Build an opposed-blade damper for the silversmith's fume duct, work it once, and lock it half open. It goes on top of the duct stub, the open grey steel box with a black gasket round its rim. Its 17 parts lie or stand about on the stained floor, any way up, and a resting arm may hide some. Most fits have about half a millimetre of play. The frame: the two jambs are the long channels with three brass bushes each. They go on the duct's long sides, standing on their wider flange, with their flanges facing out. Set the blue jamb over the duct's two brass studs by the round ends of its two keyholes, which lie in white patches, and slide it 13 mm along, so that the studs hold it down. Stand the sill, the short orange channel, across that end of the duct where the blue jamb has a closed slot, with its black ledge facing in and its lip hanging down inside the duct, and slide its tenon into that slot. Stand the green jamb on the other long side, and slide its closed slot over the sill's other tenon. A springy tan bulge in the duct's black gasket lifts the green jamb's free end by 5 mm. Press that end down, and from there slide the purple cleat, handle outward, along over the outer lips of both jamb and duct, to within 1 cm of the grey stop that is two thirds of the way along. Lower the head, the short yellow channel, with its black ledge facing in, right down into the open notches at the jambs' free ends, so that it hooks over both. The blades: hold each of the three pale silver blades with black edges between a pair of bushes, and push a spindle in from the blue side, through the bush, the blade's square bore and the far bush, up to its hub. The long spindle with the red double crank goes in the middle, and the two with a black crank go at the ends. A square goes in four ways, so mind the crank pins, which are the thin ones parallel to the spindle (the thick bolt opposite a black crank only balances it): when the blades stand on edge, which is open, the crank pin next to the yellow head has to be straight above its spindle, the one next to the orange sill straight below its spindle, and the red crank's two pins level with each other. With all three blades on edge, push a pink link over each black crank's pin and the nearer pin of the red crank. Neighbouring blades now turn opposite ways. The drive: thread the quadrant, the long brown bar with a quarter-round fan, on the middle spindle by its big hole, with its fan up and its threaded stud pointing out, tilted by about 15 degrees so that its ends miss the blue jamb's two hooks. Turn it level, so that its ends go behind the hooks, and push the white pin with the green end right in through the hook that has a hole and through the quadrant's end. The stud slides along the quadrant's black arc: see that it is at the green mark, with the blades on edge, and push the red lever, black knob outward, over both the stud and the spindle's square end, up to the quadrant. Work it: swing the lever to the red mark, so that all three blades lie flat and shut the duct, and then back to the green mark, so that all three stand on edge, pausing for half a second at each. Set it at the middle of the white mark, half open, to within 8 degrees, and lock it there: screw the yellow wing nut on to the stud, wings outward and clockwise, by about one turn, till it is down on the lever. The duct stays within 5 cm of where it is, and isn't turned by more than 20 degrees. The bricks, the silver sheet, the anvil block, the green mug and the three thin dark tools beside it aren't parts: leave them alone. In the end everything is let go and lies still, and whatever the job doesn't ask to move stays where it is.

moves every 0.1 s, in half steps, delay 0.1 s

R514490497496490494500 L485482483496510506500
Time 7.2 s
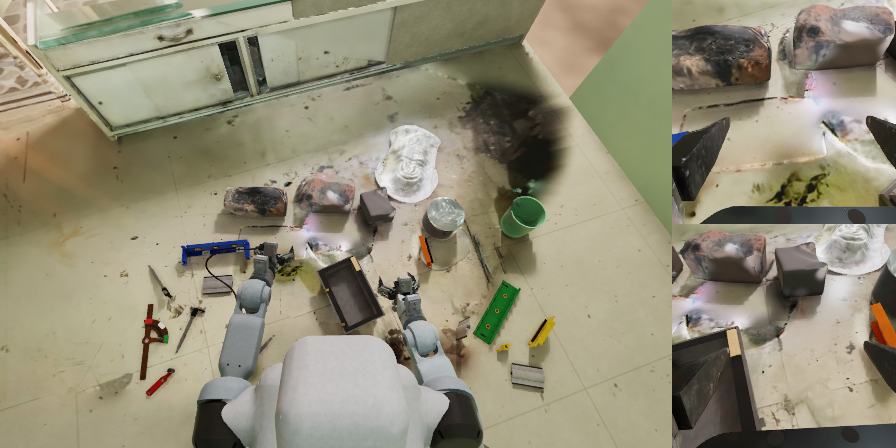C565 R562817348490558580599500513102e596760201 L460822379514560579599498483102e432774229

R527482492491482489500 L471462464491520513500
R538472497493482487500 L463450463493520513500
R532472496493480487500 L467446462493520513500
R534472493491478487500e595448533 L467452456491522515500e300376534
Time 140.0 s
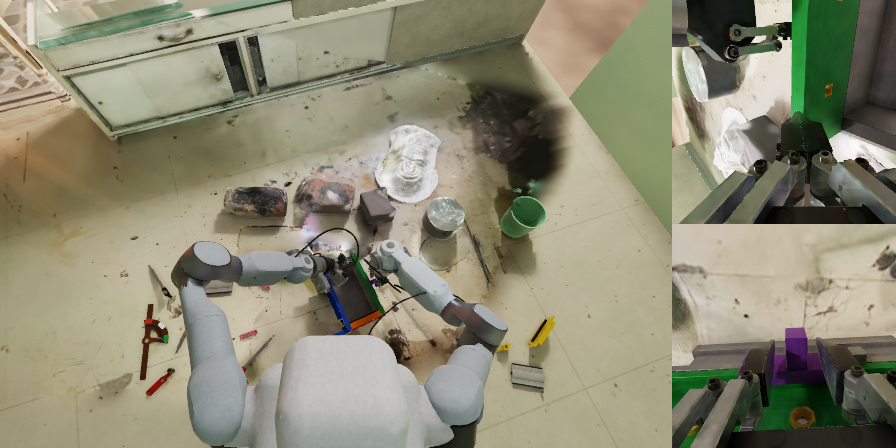C565 R549856350493600496541499409035e608752284 L531834364566568530437573473000e425715320

R502466502 L503488508
R502450502 L501490510
R500434504 L501490510
R500426502 L501490510
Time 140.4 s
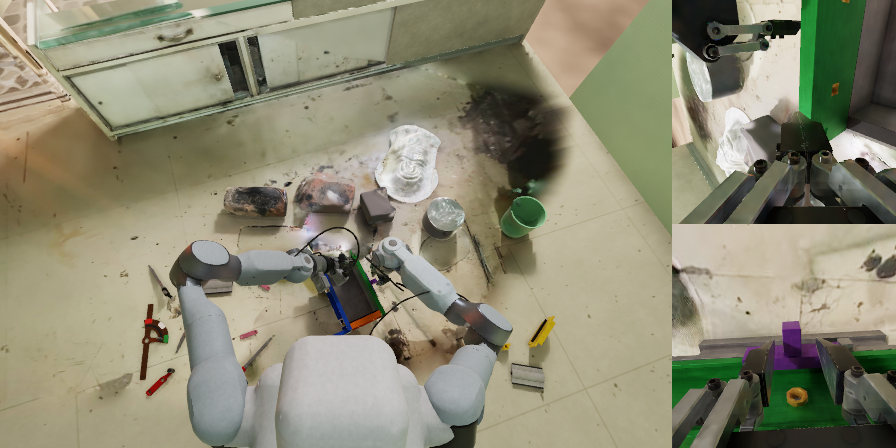C565 R551847350493600495540499408035e611750284 L531834364566568530437573473000e424714321

R498422504 L503490510
R498450504 L502494506
R520462494502496500500e530470500 L500496502
R545464482502496498500e547462488
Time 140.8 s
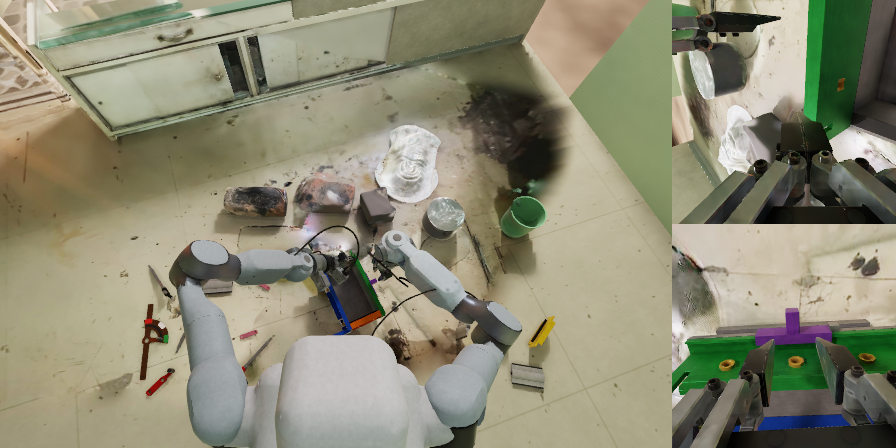C565 R551836349493600496541499409035e616745284 L531833365567568531438573473000e424714321

R545468490
R541486483502496498500
R554498478502494498500
R570504476502494496500
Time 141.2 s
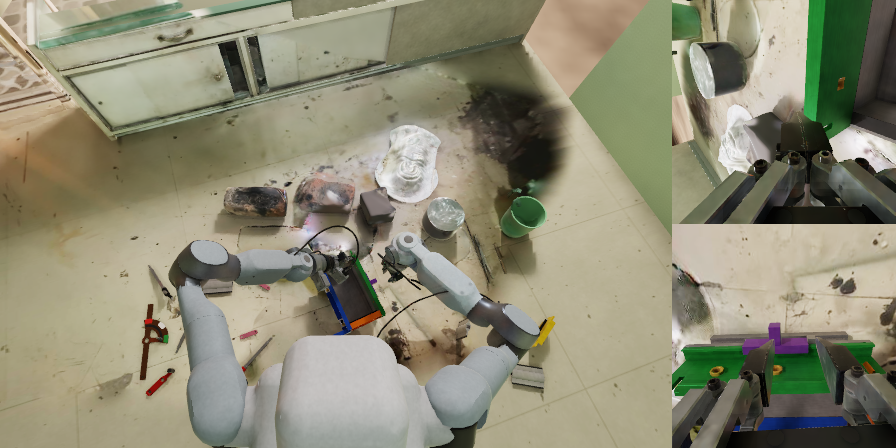C565 R563832346495600498543500410035e624739280 L531833365567568531438574473000e424714320

R566506477502494496500
R562508475
R566510475502496498500
R566508477502496496500
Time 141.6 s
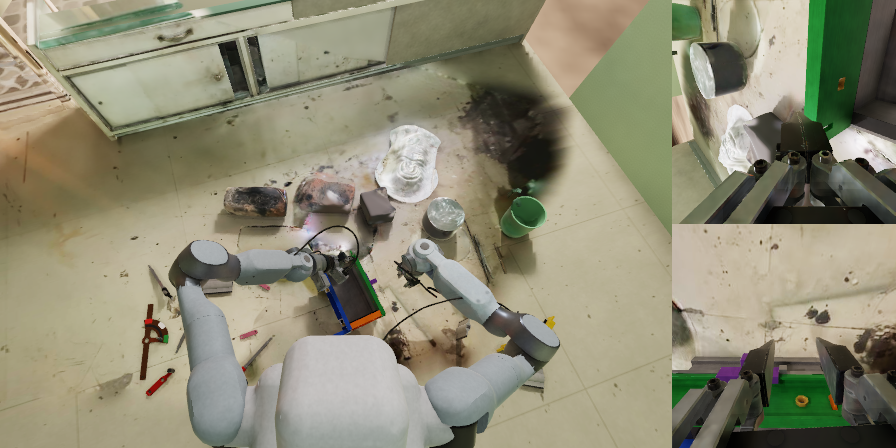C565 R576833342497600499547500411035e631734272 L531833365567568531438574473000e424714320

R566508477502496496500
R564508477504494498500
R568510475504494496500
R568508475502496496500
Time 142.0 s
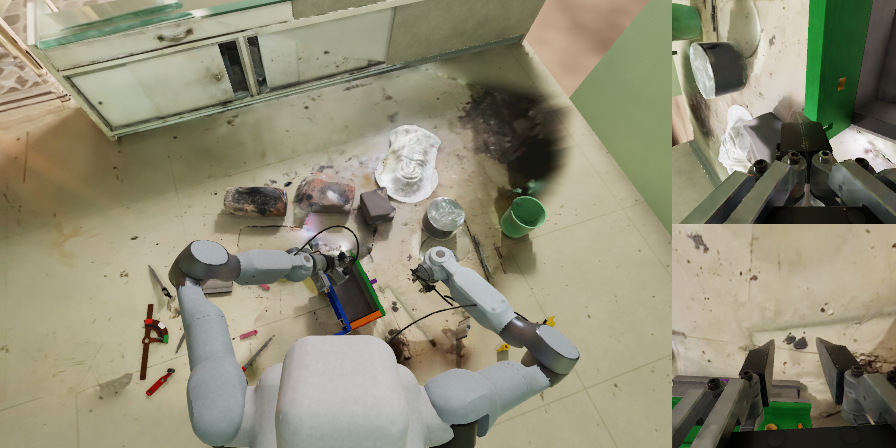C565 R590835338500600501550501413035e637728265 L531833365567568531438574473000e424714320

R566508475502496498500
R568510475502496498500
R568510475502496496500e517480463
R568510477502496496500e513482465
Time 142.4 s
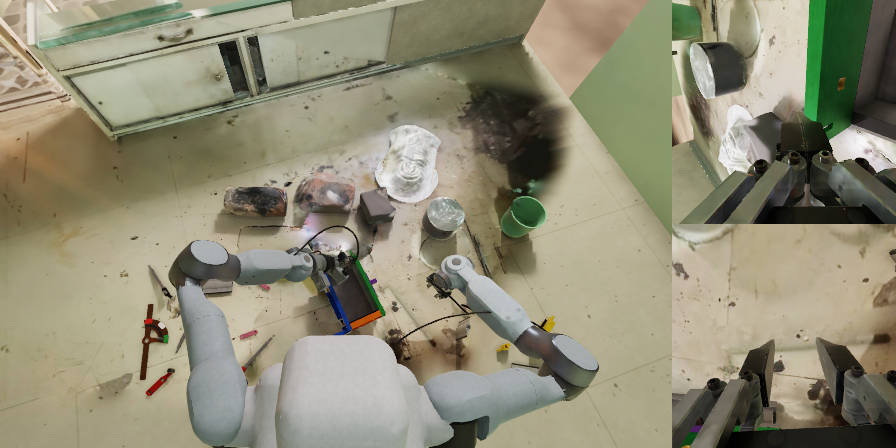C565 R604836333502600503553501415035e642722258 L531833365567568531438574473000e424714320

R568510477502496496500
R570510476502496496500
R570510474502496496500
R572510472502496496500
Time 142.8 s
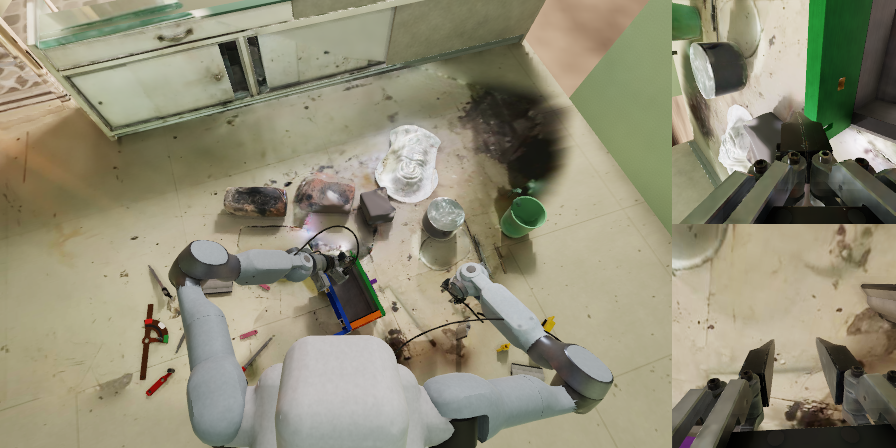C565 R617837330504600505555502417035e644717253 L531833365567568531438574473000e424714320

R572512470500496496500
R572512470500496496500
R572512472502496496500
R572512470502496496500
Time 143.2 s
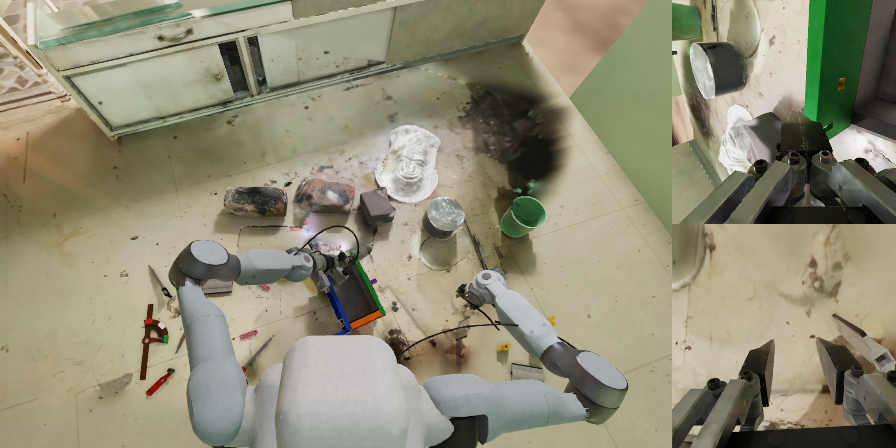C565 R631839326506600507558502419035e647711249 L531833365567568531438574473000e424714320

R572512468500496496500
R572512470500496496500
R572510470500496496500
R572512470500496496500
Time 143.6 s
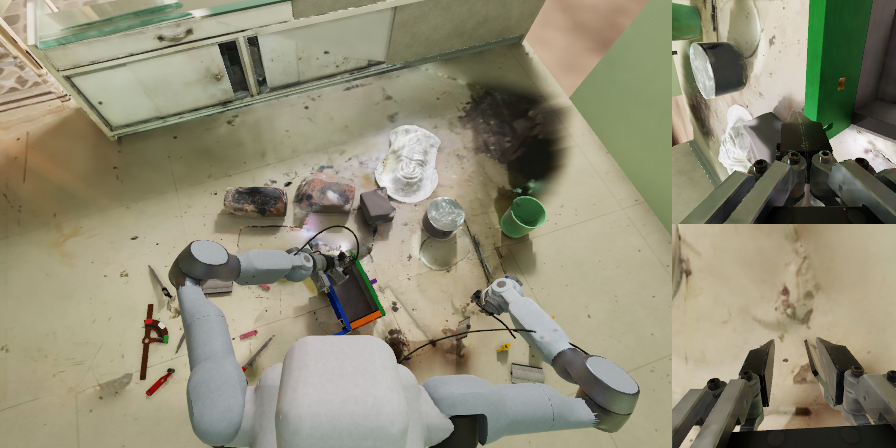C565 R644840321508599509561502421035e648706246 L531833365567568531438574473000e424714320

R574512470502496496500
R574512468502496496500
R576510466500496494500
R574510470500496494500
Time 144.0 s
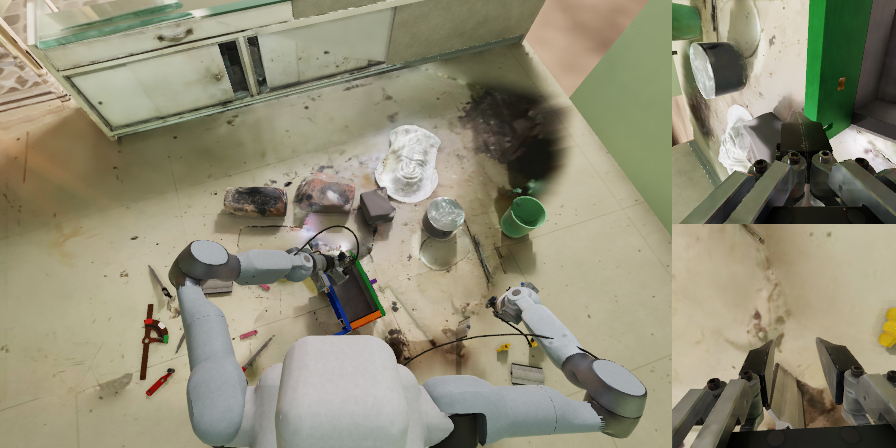C565 R658842317510599511564502423035e648702244 L531833365567568531438574473000e424714320

R572510470502496496500
R574512468502496496500
R576512466
R574510468500498496500
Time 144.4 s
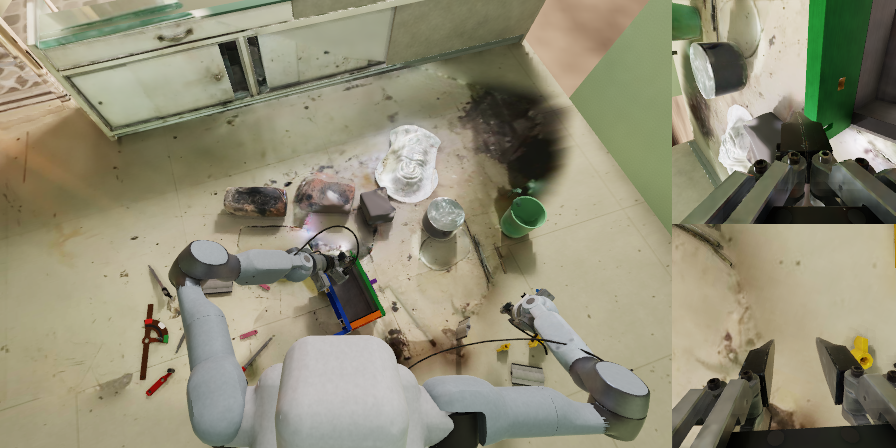C565 R671844312512598513566502425035e649701243 L531833365567568531438574473000e424714320

R576510470500496494500
R574510468500496496500
R572512470502496496500
R570512471
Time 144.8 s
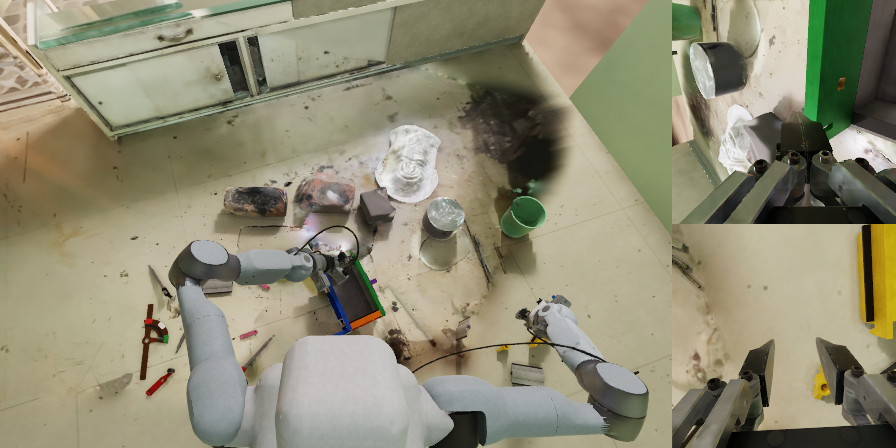C565 R686845308514598516569501428035e648702243 L531833365567568531438574473000e424714320

R566512469500496496500
R562510473
R554510474500498498500
R546510478502498498500
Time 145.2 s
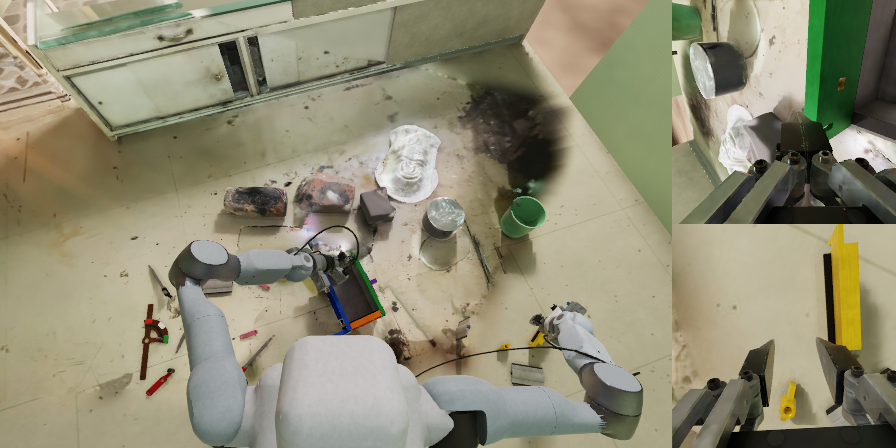C565 R697846304515597517571501429035e648704244 L531833365567568531438574473000e424714320

R544508478
R537508481500498498500
R533508483
R519506488
